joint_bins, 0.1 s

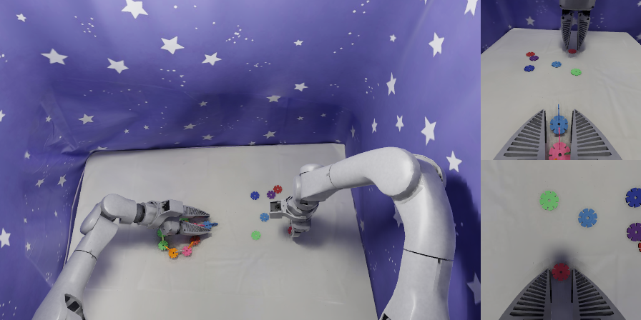R joints 64 -14 -153 -105 87 -31 12, 420 -143 26, 0 -1 -100, 100 -7 0, 35. L joints 33 58 35 -84 -22 -2 -67, 447 153 44, 6 -76 -64, -100 -8 0, 43. Camera 20 60 1281, 47 -3 -88, -5 -100 0

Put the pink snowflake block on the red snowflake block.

127 128 128 129 128 128 127 74 128 128 128 128 128 128 128 92
